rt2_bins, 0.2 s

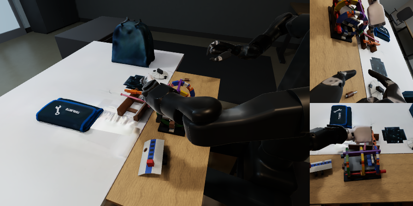R 364 -260 182, 58 68 -45, 71 -15 69, 21, tips 9 93 176, 9 135 188, -6 89 119, -24 94 123, -44 99 121. L 599 16 76, 69 -9 -72, -7 -100 5, 21, tips -13 102 175, -12 148 178, 3 103 116, 23 104 115, 41 111 118. Camera 312 608 570, 28 -72 -63, -93 -36 0

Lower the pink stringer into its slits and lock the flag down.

0 128 128 128 128 128 128 177 128 128 128 128 128 128 128 128 128 128 128 128 128 128 128 130 129 123 129 127 128 200 128 128 128 128 128 128 128 128 128 128 128 128 128 128 128
